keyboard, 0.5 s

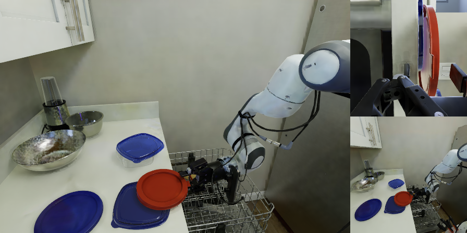R 27 501 527, -92 0 -38, -1 -100 0, 60. Camera 517, 0 42 91, 100 0 0

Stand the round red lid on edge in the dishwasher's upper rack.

> f1 x43
